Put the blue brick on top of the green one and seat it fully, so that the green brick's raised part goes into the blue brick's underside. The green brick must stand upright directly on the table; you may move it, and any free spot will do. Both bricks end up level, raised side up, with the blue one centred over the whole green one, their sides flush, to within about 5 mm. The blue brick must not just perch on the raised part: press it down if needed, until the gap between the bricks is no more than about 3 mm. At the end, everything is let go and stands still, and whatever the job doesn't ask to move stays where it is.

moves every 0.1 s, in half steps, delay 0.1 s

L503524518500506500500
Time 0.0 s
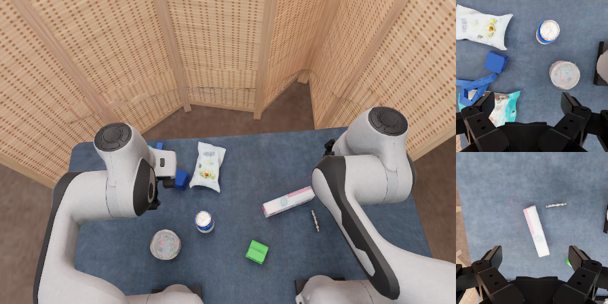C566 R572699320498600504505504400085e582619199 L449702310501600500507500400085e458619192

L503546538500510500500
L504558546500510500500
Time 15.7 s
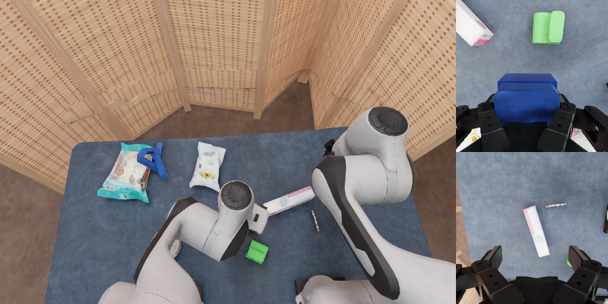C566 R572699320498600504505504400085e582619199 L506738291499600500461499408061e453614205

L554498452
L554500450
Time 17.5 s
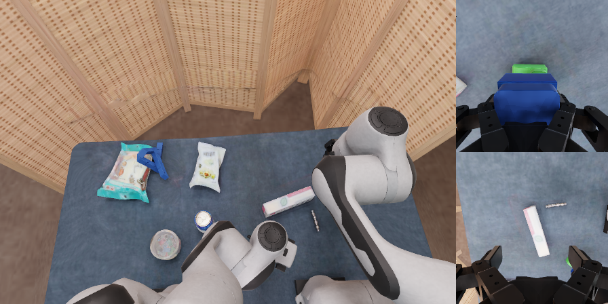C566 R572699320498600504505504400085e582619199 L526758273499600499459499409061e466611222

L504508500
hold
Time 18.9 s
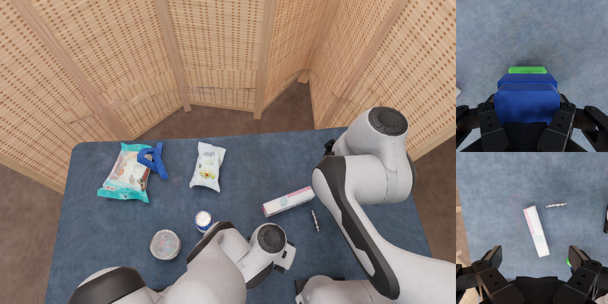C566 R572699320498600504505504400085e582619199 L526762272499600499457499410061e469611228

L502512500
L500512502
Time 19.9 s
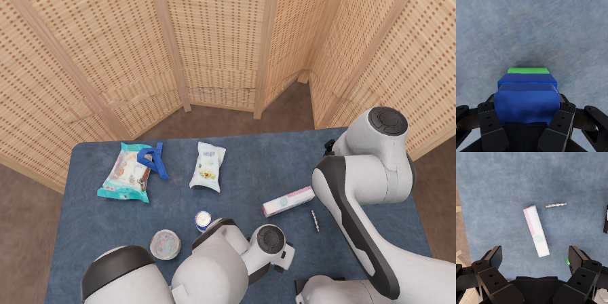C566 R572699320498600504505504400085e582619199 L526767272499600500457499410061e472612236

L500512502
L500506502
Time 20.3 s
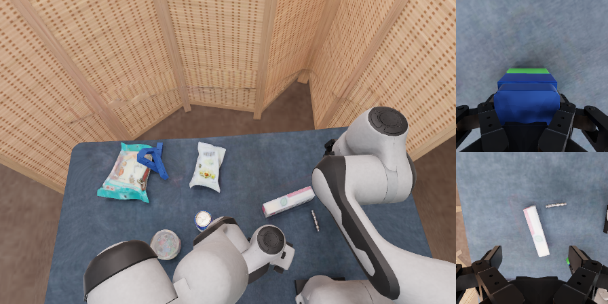C566 R572699320498600504505504400085e582619199 L526768272499600500457499410061e472613237

L500488498
L498488498
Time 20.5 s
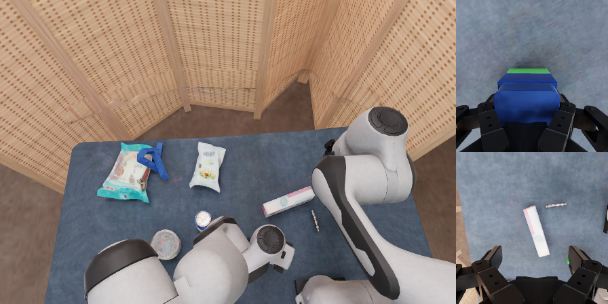C566 R572699320498600504505504400085e582619199 L526768272499600499457499410061e472612236

L498492498e495498484
hold
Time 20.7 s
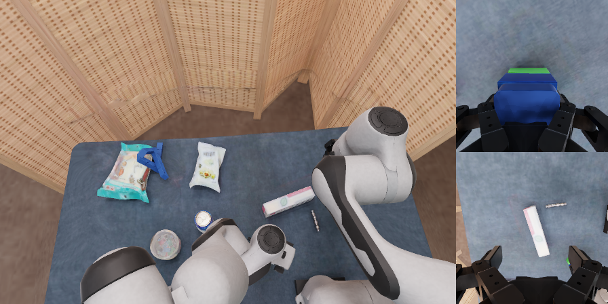C566 R572699320498600504505504400085e582619199 L526766272499600500457499410061e472612235

hold
hold
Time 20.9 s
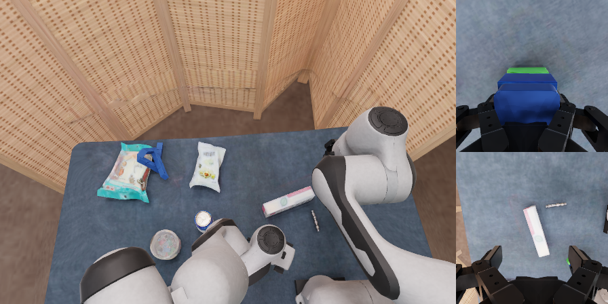C566 R572699320498600504505504400085e582619199 L526767272499600499457499410061e471612234

L500500500500500500524
L500500500500500500524
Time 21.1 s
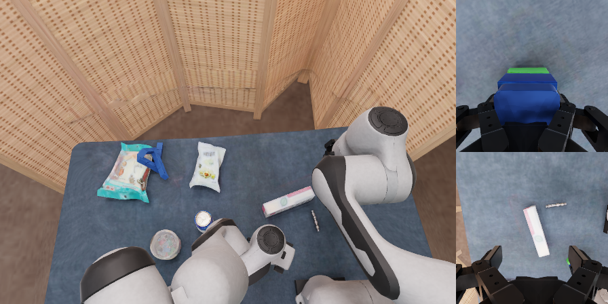C566 R572699320498600504505504400085e582619199 L526767272499600500457499410061e471612235

L500500500500500500524
L500500500500500500517
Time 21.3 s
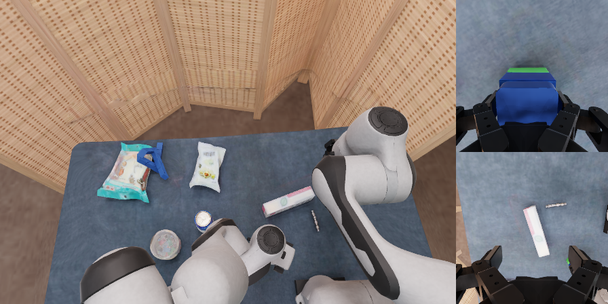C566 R572699320498600504505504400085e582619199 L526767272499600500457499410072e471612235

L500500500500500500508
hold
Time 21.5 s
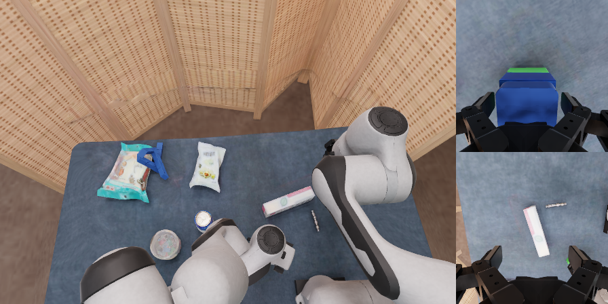C566 R572699320498600504505504400085e582619199 L526767272499600500457499410085e471612235

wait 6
L500452500
L500404500
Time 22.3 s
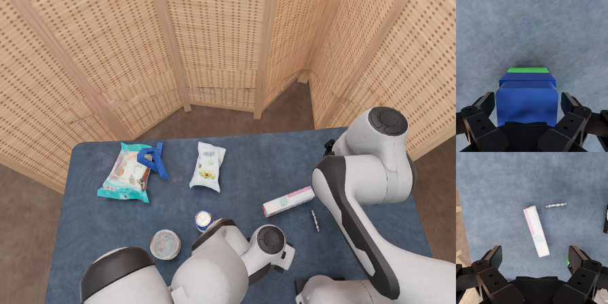C566 R572699320498600504505504400085e582619199 L526765272499600499457499410085e469612228

L502370496
L498378494
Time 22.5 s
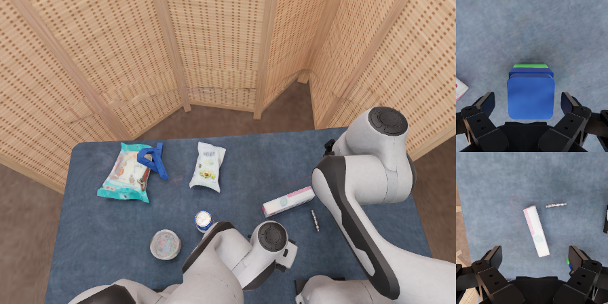C566 R572699320498600504505504400085e582619199 L526754272499600500457500410085e463612218

L496442502
L498486502
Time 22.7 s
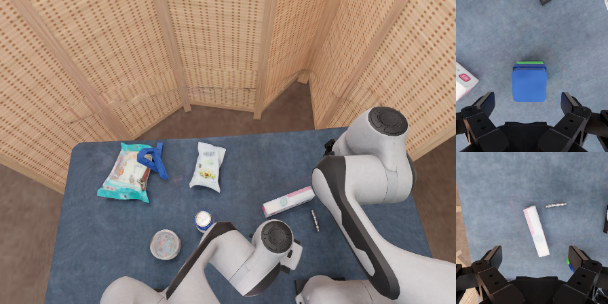C566 R572699320498600504505504400085e582619199 L526743272499600501457500410085e456613206

L498514496
L500504498
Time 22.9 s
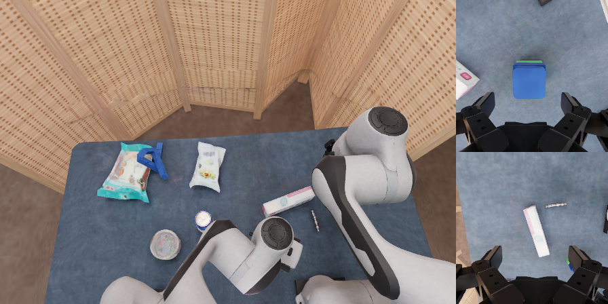C566 R572699320498600504505504400085e582619199 L526742272499600499457499410085e455614205

hold
hold
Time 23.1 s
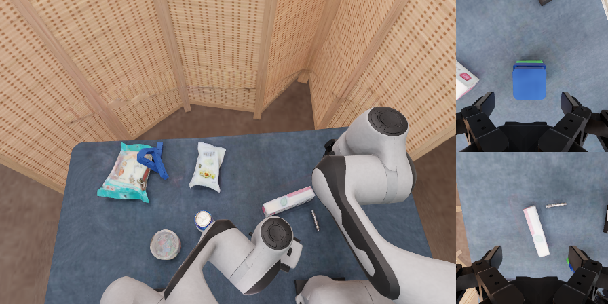C566 R572699320498600504505504400085e582619199 L526743272499600500457499410085e455613206

hold
hold
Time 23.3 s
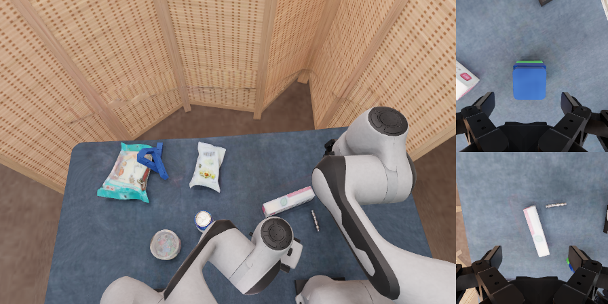C566 R572699320498600504505504400085e582619199 L526743272499600500457499410085e455614205

hold
hold
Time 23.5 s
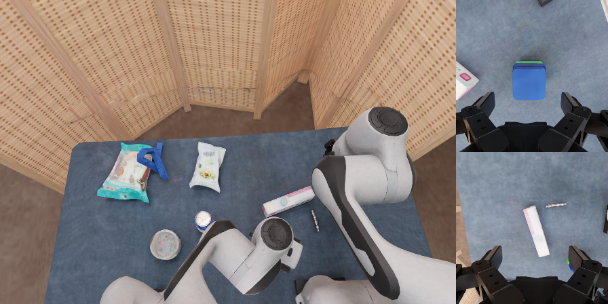C566 R572699320498600504505504400085e582619199 L526743272499600500457499410085e455614205

hold
hold
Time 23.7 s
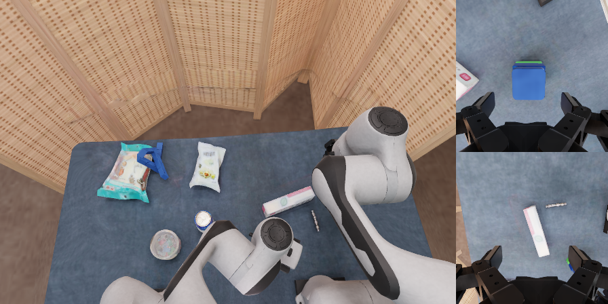C566 R572699320498600504505504400085e582619199 L526743272499600500457499410085e455614205

hold
hold
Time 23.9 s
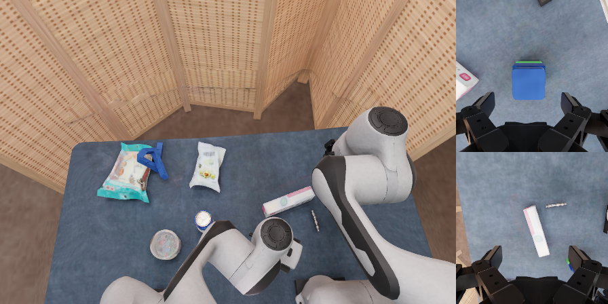C566 R572699320498600504505504400085e582619199 L526743272499600500457499410085e455614205

hold
hold
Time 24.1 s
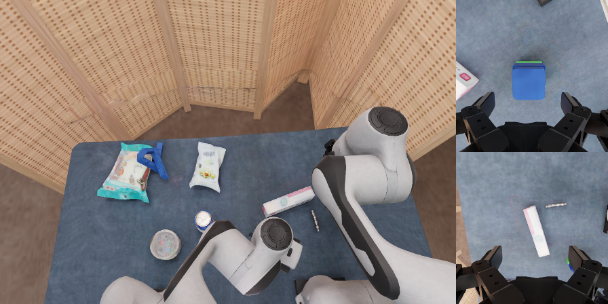C566 R572699320498600504505504400085e582619199 L526743272499600500457499410085e455614205

hold
hold
